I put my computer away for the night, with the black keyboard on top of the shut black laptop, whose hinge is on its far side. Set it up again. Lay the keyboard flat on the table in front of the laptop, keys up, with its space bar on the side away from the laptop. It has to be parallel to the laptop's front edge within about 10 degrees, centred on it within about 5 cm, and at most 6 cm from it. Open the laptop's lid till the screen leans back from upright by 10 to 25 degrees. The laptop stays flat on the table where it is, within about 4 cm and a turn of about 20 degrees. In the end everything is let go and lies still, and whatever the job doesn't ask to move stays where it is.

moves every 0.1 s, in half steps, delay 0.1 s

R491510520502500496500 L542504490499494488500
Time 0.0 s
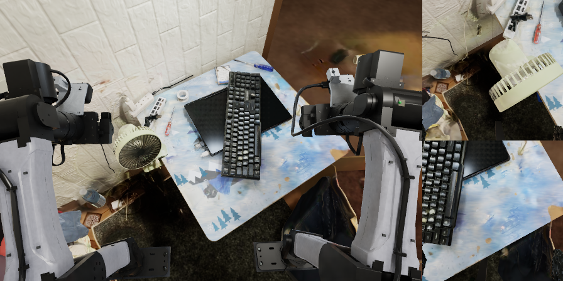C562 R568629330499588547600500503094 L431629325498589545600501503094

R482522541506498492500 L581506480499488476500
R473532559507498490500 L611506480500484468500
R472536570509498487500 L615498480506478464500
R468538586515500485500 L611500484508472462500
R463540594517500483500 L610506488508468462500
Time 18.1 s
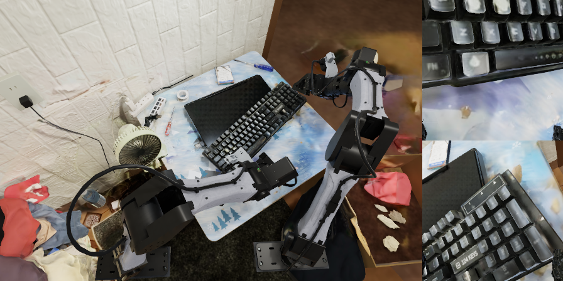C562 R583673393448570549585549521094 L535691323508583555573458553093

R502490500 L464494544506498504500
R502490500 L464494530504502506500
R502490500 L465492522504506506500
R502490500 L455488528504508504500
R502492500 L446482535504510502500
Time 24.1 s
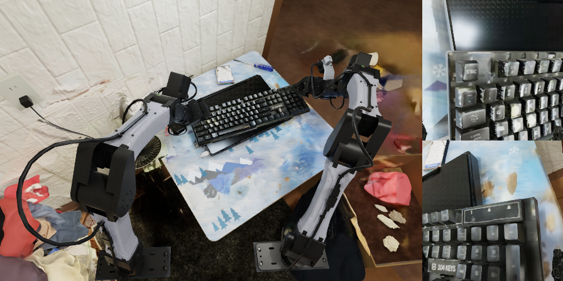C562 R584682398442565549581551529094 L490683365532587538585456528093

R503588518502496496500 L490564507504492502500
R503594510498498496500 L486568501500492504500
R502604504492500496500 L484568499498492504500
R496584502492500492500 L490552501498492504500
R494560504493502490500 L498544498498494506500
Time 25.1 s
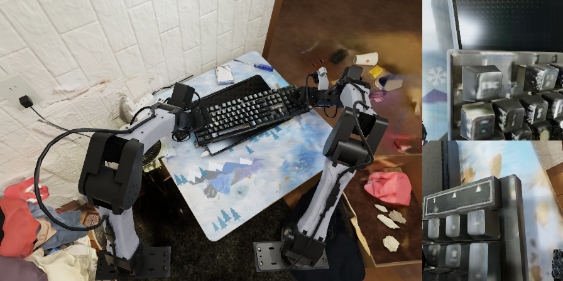C562 R584693398442565550581552527094 L492693366533587538584455530093

R423522488490490501500 L545506512504500496500
R417516486490488503500 L549496513508502494500
R419510486492486504500 L551484517511502489500
R435510491494488502500 L539486520510500491500
R442508493496490500500 L535486520510500493500
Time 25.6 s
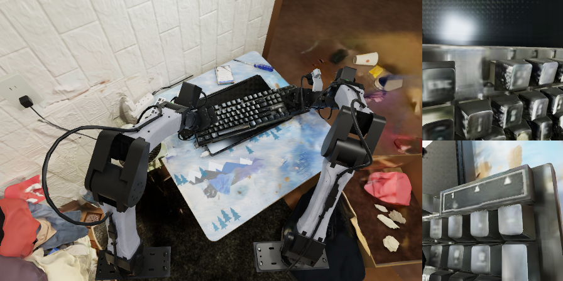C562 R578693396440564548579555527095 L496693367534586537585455528093

R468500504502494494500 L519482523512498495500
R495494512507496488500 L505478526514496497500
R493494512505496488500 L505478526514496497500
R491494513505496490500 L507480526514496495500
R491494511505496490500 L507478526514496495500
R491494511505496490500 L507480526514496495500
R489494511505496490500 L507480526514496495500
R489494511505496490500 L507480526514496497500
R489494511505496490500 L507480526514496497500
R491494511505496490500 L507480526514496495500
R491494511505496490500 L507478526514496495500
R491494511505496490500 L507480526514496495500
R491494511505496490500 L507480526514496497500
R491494511505496490500 L507480526514496497500
R491494511505496490500 L507480526514496495500
R472486497500494506500 L531466520515506487500
R449476485497490526500 L555450517515514479500
R445442491505488528500 L564414531525516475500
R438410497514484529500 L575376546536518468500
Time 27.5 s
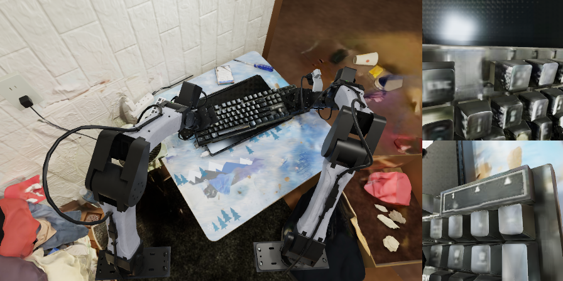C562 R578693396440563549579555527095 L496693367533587537585455529094

R448396497515486527500 L568372539532516470500
R456390494515486525500 L564372529531514474500
R463394488513486523500 L561374519529510476500
R471400483513486521500 L559378509527508479500
R472422463507486524500 L556392497527504481500
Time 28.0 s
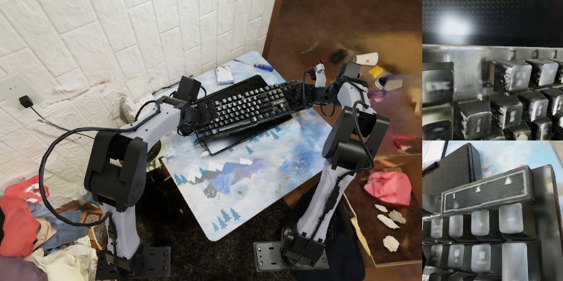C562 R579687397441562551580552528095 L497688368535586537584454528094

R475442447503486524500 L555408487527500483500
R482456427497488526500 L561412473529496480500
R487476409490488531500 L566414459531492478500
R495484400490490531500 L561424449529488478500
R499484396489490529500 L561432445527486479500
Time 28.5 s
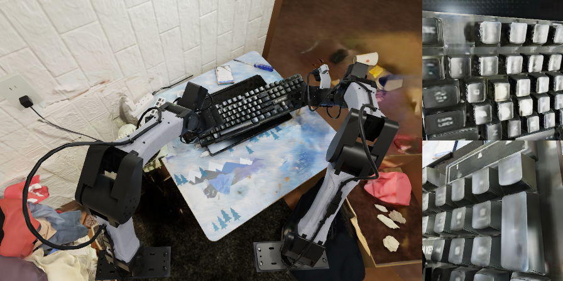C562 R580682389441563550580550532095 L500685358533586538585455528094

R497480396491490528500 L557438443525484477500
R497476400491492526500 L557442441523484475500
R499480396491492524500 L559446435521484475500
R500484390489494525500 L560448431521482473500
R502492388489494525500 L560452431521480473500
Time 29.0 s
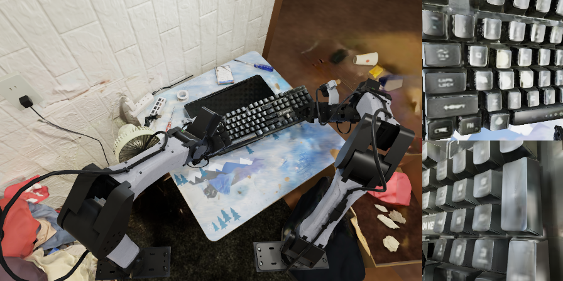C562 R585685373439566544580551533095 L505685340529587540584456532094

R500498386485494523500 L558458431519480471500
R497504404487496523500 L554462453519480471500
R494504418487498521500 L546466470517482471500
R500520454495500516500 L515506487509482484500
R509534482501502512500 L492540494504484496500
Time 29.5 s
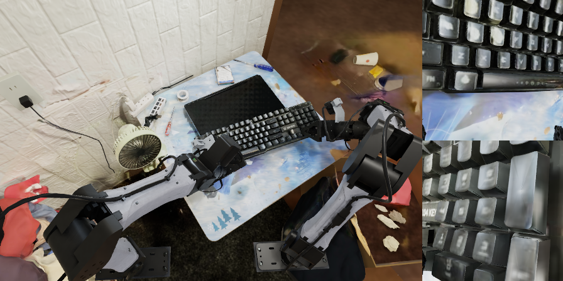C562 R588689358437568538578552535095 L515684324535583543579449533094

R508538494503504512500 L486552499502486500500
R508550498503504512500 L488558501502490502500
R514564497502504506500 L473570489498490508500
R522578499500504500500 L459576478493492514500
R542578508501504490500 L436574463487492523500
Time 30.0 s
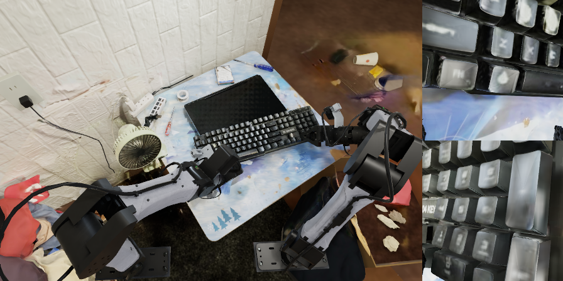C562 R588693356436567537577554534095 L512695321531587539580454538094

R563574519503504482500 L421570454483492529500
R579564522503504480500 L401564443480492531500
R595558523505502476500 L376568426476494537500
R593548521499504488500 L367564417474496535500
R577536510494508502500 L365560413474498535500
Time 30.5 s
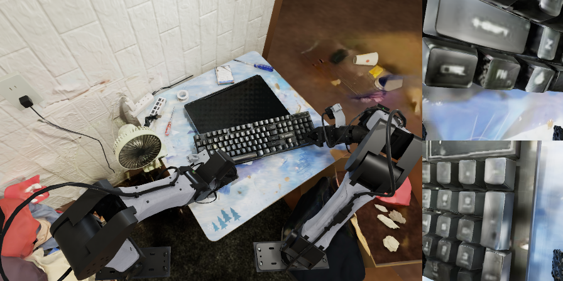C562 R595697360443572539582543539094 L508698318529588538581456539093

R560520503491510515500 L382548418474498531500
R538504492487510523500 L400536425475500525500
R509472487487508527500 L427500446481500519500
R489446485485508529500 L454466466489498511500
R479430483484510531500 L475434483494500504500
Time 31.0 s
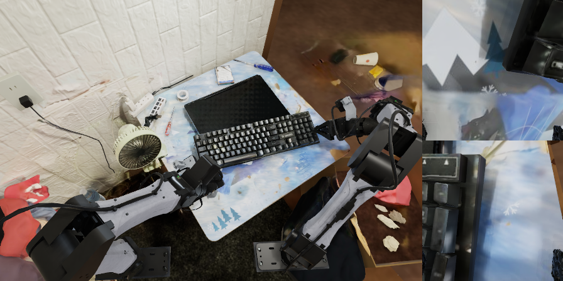C562 R604694366447574542583537541094 L497699311522592533584465542093

R473418485484510531500 L494404504502500496500
R468412494486512531500 L497404516502500494500
R458408504488512531500 L489420517498500496500
R451414523491512526500 L481448523494500500500
R450424535497512524500 L482464531492502502500
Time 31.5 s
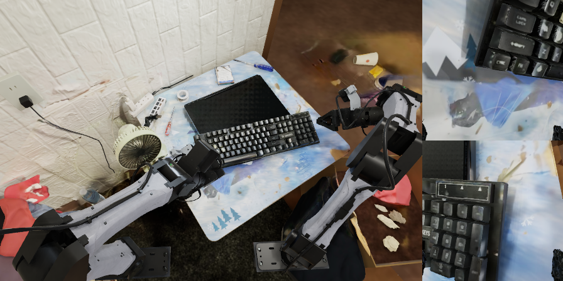C562 R601682368444573539582541540094 L497683315525591533582462542093

R450466537494512508500 L477488555497498518500
R450502537489510491500 L472510576502494534500
R448524543488508467500 L486526581503498548500
R446542545487506451500 L492532581505498556500
R462542540489506450500 L494524570505496552500
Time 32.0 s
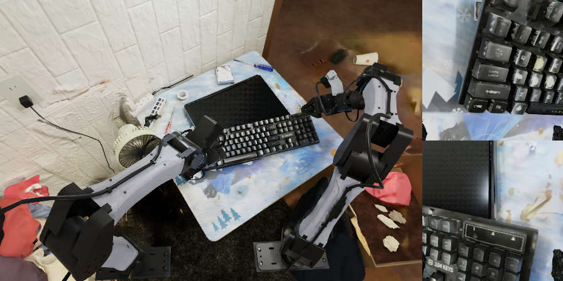C562 R586679376451580535584532544094 L498682329514594531586472543093

R484538533492510454500 L487518555506494548500
R505526512491512478500 L492498536509494524500
R509518487488512501500 L504482532514494501500
R517510483489514511500 L501480518512494497500
R517508483491514513500 L499482514512494497500
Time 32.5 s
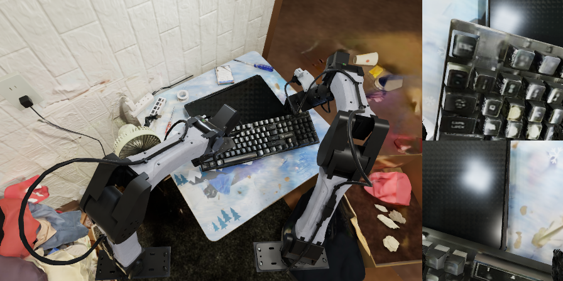C562 R576683381468590530586514549094 L501686339501594533589485543093

R517508485491514511500 L499482514512494497500
R517508485491514511500 L499482514510494497500
R517508485491514511500 L497482514510494497500
R519508485491514511500 L497482514510494497500
R517508485491514511500 L499482514510494497500
R515508485491512511500 L499482514510496497500
R513508485491510511500 L499482514510494497500
R513508487493510510500 L497482514510494497500
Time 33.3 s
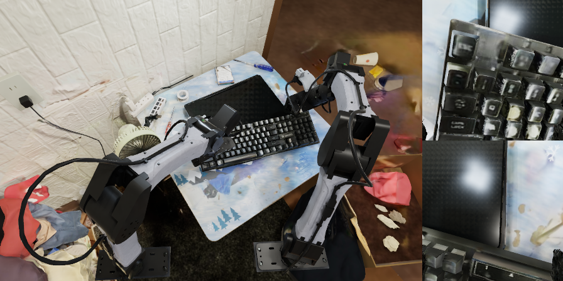C562 R576683381468590531587515548094 L501686339501594533589484543093

R513508487493510510500 L499482514510496497500
R511508487493510510500 L499482514510494497500
R511508487493510510500 L499482512510496497500
R511508487493510510500 L499482512510496497500
R511508487493510510500 L499482514510494497500
R511508487493510510500 L499482514510494497500
R507508488493508510500 L499482514510494497500
R501508490494504508500 L497482514510494497500
R494508494494500506500 L497482514510494497500
R492508496496500506500 L499482512510496497500
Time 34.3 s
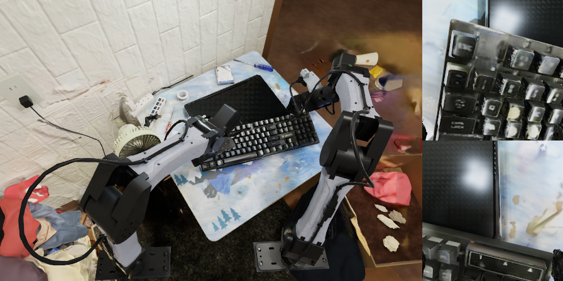C562 R579683380467590530588517544094 L501686339501594533589484543093

R492508496496500506500 L499482512510496499500
R492508498 L499482512510496497500
R494508498 L497482514510494497500
R494508498 L497482514510494497500
R494508498 L499482512510496499500
R494508498 L499482512510496499500
R494508498 L499482512510496499500
R494508500 L497484512510494497500
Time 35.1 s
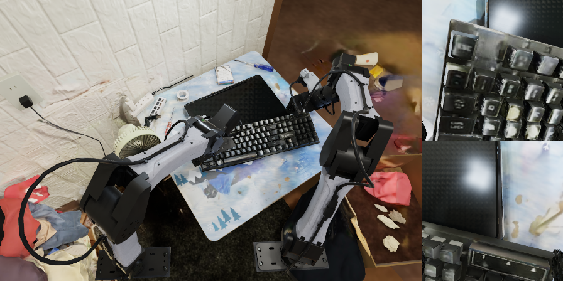C562 R579683379466589530588519543094 L501686339501594533589484543093

R496508500 L497484512510494497500
R498508500 L497484512510496499500
R498508500 L497484512510496499500
R500508502 L497484512510496499500
R524496499513504513500 L487476513516500497500
R548482495528510529500 L479468515520506495500
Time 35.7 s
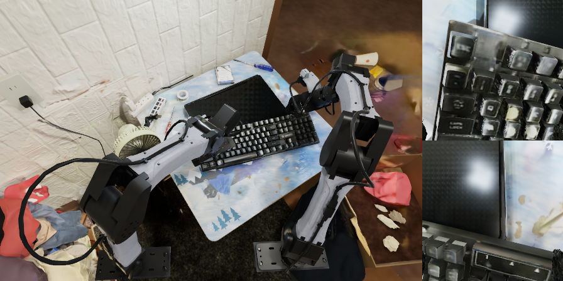C562 R578683379465589530588521543094 L501686339501594533589484543093

R561482487532518538500 L473468515532512492500
R564466495540520538500 L469468514539514488500
R548472499542520542500 L477478519549522479500
R534480504546520546500 L489482529559528471500
R526506505540518544500 L498484540558528469500
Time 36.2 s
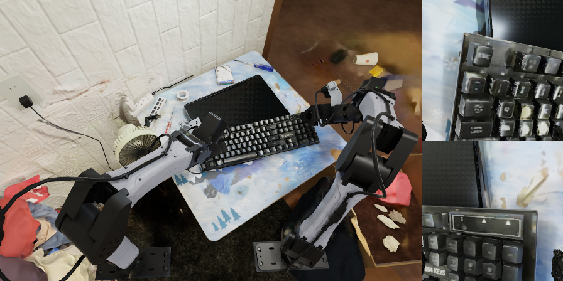C562 R590686371449574544586541531094 L496685338510588546591473532093

R524526507536516540500 L506478548559526471500
R507536520529506523500 L512498545541518480500
R487552527518498509500 L508522532525512489500
R483566527508496500500 L503534520514506495500
R485570519502496496500 L494554506504504500500
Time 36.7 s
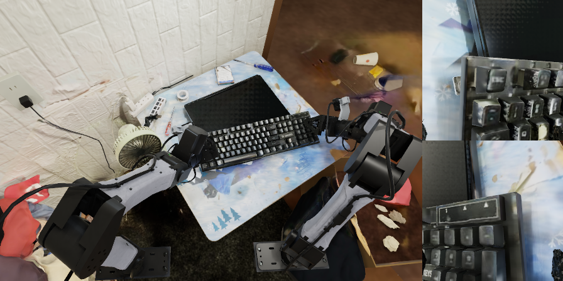C562 R593692369442557558580554528094 L494690342523577560590460517093

R485558515500496494500 L496548498500502502500
R487548511498498492500 L497546490
R480532505498498492500 L506538492496498504500
R472522501498498492500 L512528493496496504500
R460522494496498494500 L516526495496496504500
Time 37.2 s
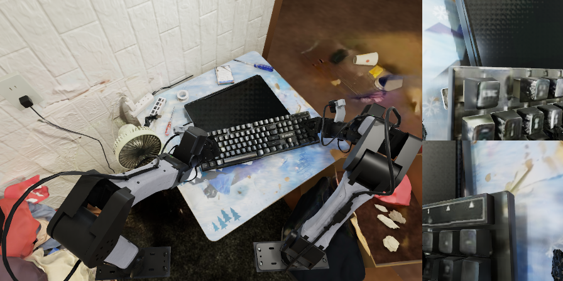C562 R592696371442556559580552529094 L496692345526574563589457514093

R449520491494496496500 L522522497496496504500
R443516487490496501500 L526518499498498502500
R445514485490494503500 L530510498498500500500
R443510483490494507500 L538498502502502494500
R441506481490492509500 L548484505505504490500
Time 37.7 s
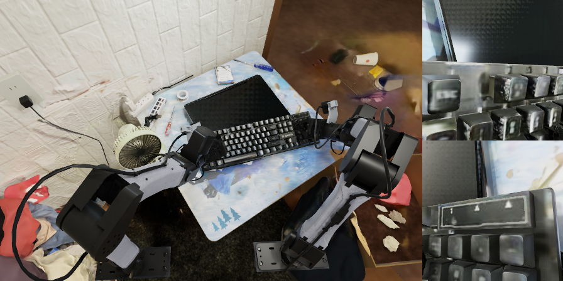C562 R585696370440555558579553531094 L501693346527573562589456513093

R439506479491492511500 L550482507507506488500
R439504479489492511500 L551480509507506488500
R459498488494494506500 L531480512510502491500
R482492499500494500500 L511480517512498497500
R480492499 L513480517512498497500
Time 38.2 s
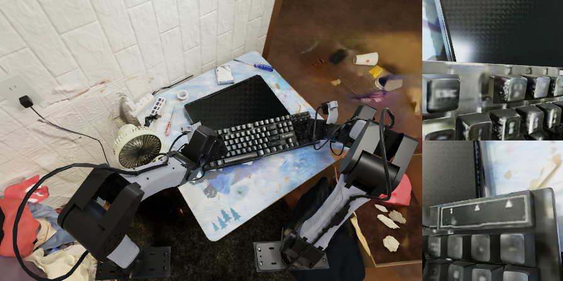C562 R586696370441555560580552531095 L501693346526574562589456515094

R480492497 L515480515510500495500
R480492499 L515480515510500495500
R480492497 L515482515510500495500
R478492497 L515480515510500495500
R478492497 L515480515512500495500
R480494497 L517480515512500495500
R480492497 L515482515510500495500
R480492499 L515480515510500495500
R480492499 L515480515510500495500
R478492497 L515480515510500495500
R478492497 L515480515512500495500
R480492499 L515480515510500495500
R469504488493494510500 L528482505505508490500
R461514474487494519500 L542484494499516484500
R453504476489492523500 L554464501505516478500
R445496477491490526500 L565446511513518473500
R447474487499488526500 L569414524522516469500
R448452497509486526500 L576382540534514462500
R452446495509486526500 L576376534532512462500
R456438492511484523500 L575372526532508462500
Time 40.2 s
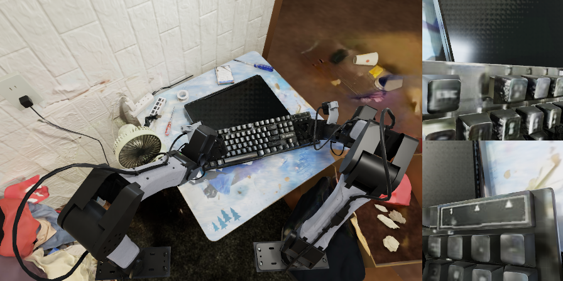C562 R586696370441554560580553530095 L502692346526574562589456514094

R457448488509482526500 L569388510530504466500
R459458484507482526500 L562402497528498468500
R461464478507480524500 L559410483526492469500
R458470472503478524500 L555422471524488469500
R458478466501476522500 L552434457520484469500
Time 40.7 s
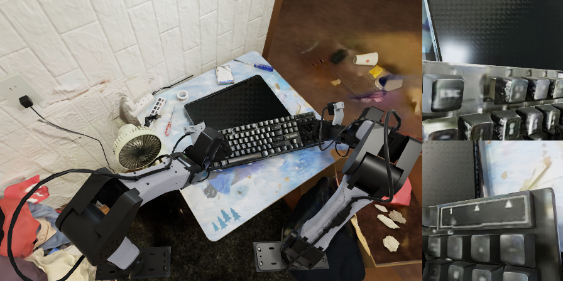C562 R589694368440553560579553531095 L505689344525572565588456515094

R460484464499476520500 L550442451518480469500
R462492460497476520500 L545444450517478471500
R464498458495478520500 L541446450517476471500
R464498460495478518500 L536458456517476473500
R464498462493480518500 L532470460515476477500
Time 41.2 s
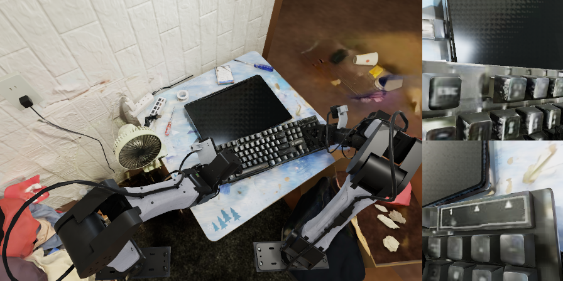C562 R591693362436554555577552538095 L509690331518571568587456523094

R464500464493480516500 L531468472517478477500
R466504466491482515500 L529466480517478477500
R463508476488484505500 L528474499510484469500
R461510486486488495500 L529484513504490462500
R464512494486488493500 L523494517502494464500
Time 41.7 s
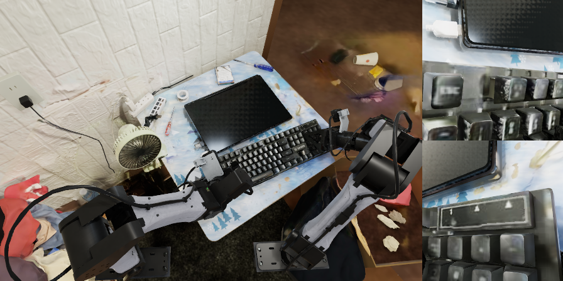C562 R592695359434555551575552542095 L512691323514571569585455529094

R466510498489490491500 L519502515502496466500
R482518503495492488500 L500520504499496482500
R500532506499494484500 L478538491494496500500
R525540511501496478500 L447554473487496517500
R547546516502498470500 L418566458482496531500
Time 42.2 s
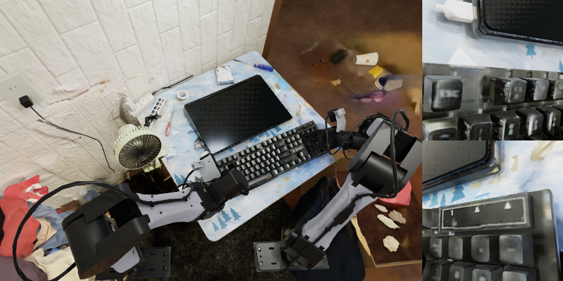C562 R591696359435559548576550542094 L510697321516574566583454532094

R557548509500498470500 L403564453482496533500
R560548505497496472500 L387566444480496537500
R558542507497496478500 L385564442480496537500
R552540505495496484500 L387562444480496535500
R544530508496496492500 L385558444480496535500
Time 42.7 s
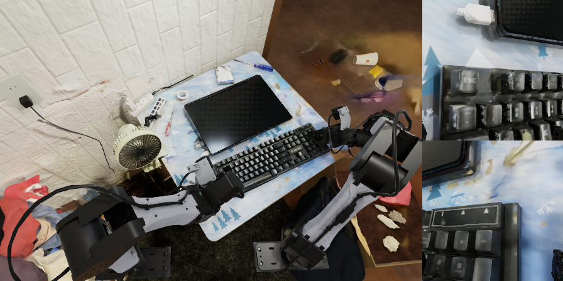C562 R598697362441563551580540544094 L506697320514574566583455532093

R541522510494496496500 L381552442480496533500
R532510508488498499500 L391542442475498525500
R524500505480498499500 L407530443471500518500
R498466504476496497500 L438494459470500508500
R476438505474496497500 L467456476474502499500
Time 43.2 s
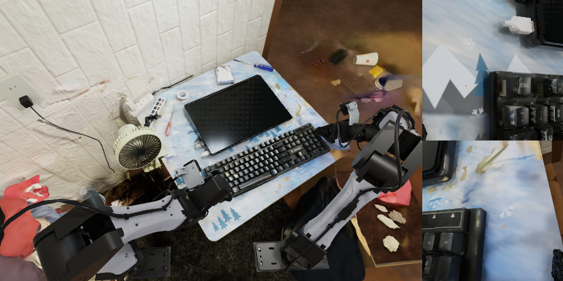C562 R606695366443565550581539543094 L496698316511577563584460535093

R464424500472496497500 L485426489478502493500
R458412498470496498500 L496406498482504491500
R458418506472496497500 L484420501480504495500
R458430510472498499500 L472440501478504499500
R451450515474500499500 L469468512474504503500
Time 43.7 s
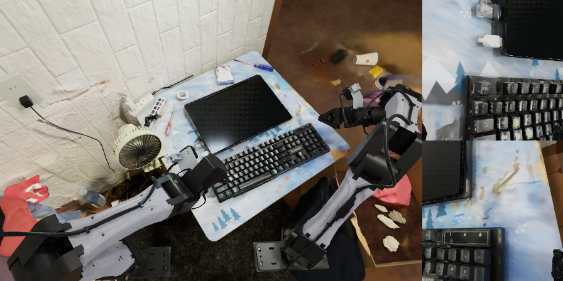C562 R603681370443570542582543539094 L497681319518581556580455539093

R443468519474500499500 L475484519474506505500
R440498531483498485500 L486508533473506513500
R442516545492498468500 L494534538469508522500
R438540545497496452500 L491552551470506540500
R438542547503494438500 L481554561473504553500
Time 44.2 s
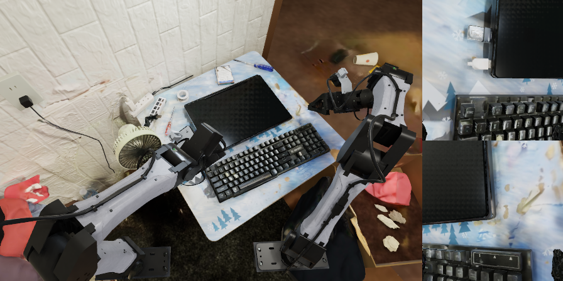C562 R591677375445577534583543536094 L497677330515588546582463544093

R456524548511494435500 L483548549479504553500
R477512551515496439500 L480542531483504549500
R494506530510496463500 L491518511491502524500
R494504508503496484500 L508498506498502502500
R502498502502498492500 L504494498
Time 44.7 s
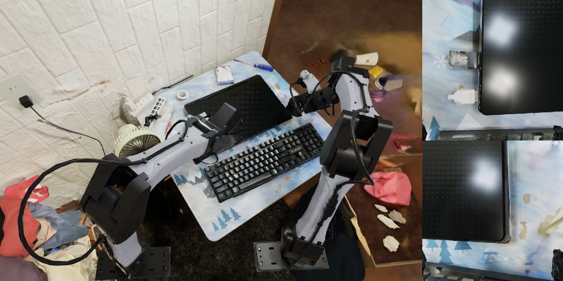C562 R577684379462588528587524542094 L501684342500593538588482544093

R504498502502498494500 L500496494
R504498504504498492500 L498498492
R504498504504498492500 L498498492
R504498504504498492500 L498496494
R504496504504498492500 L498498494
R504496506504498492500 L498496492
R506494506504498492500 L498496494
R506494506504498492500 L498496494
R506494506504498494500 L498496492
R506494506504498494500 L498498492
R504494506504498494500 L498498492
R504494506504498494500 L498498492
R504506530505500490460 L489514511498500502460
R503516554509504485460 L479530527498502502460
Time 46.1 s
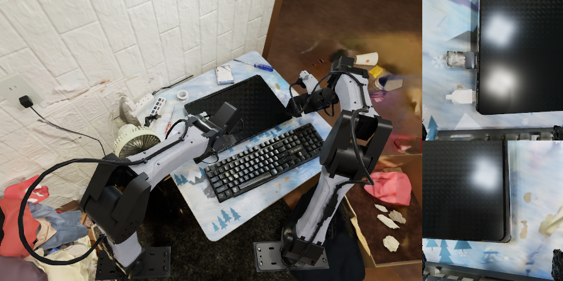C562 R577684378463589527587524542085 L502684342501593538588481544084

R503522564509504485460 L477540529496502502460
R500530570511502485477 L477546527496502502478
R494552546503500490487 L483546513496502502488
R495564524500500492500 L490548503
R501570514498500494500 L490560493494500502500
